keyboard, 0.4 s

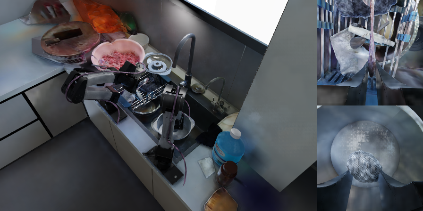R 98 1218 806, 7 84 53, 99 0 -13, 46. L -150 1107 994, 38 82 43, 75 0 -66, 12. Camera 1328, 0 78 62, 100 0 0

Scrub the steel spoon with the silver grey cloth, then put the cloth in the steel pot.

R> d3 r58 w4 i7 q1 j1 x46 L> d7 r24 s15 i1 e8 l2 x12
